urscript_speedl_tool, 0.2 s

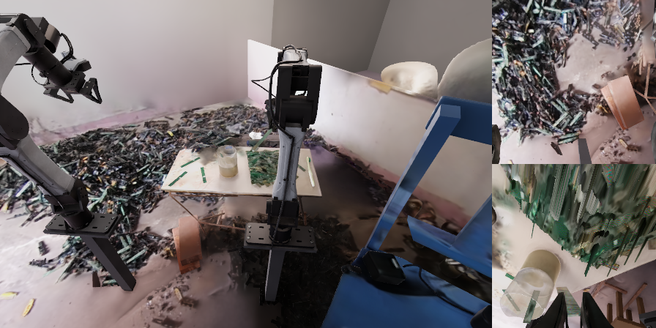R 99 406 722, -25 97 1, 72 20 -67, 12. L -538 294 711, 5 89 45, 100 -1 -9, 98. Camera 599, 0 63 78, 100 0 0

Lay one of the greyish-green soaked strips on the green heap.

speedl(in_tool([0.144, 0.078, 0.111, 0.06, -0.53, 1.13]), a=5) # right
rq_move(255) # right
speedl(in_tool([0.000, 0.000, 0.000, 0.00, 0.00, 0.00]), a=5) # left
rq_move(0) # left
